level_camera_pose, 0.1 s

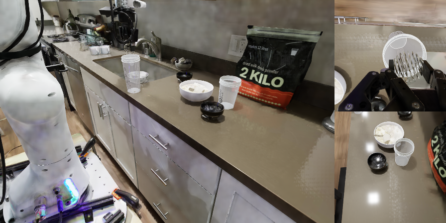R -182 189 926, 0 100 -1, -65 1 76, 50. Camera 415, 0 51 86, 100 0 0
R454547482500600499435501576050

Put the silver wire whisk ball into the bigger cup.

R454548482500600499435500576010
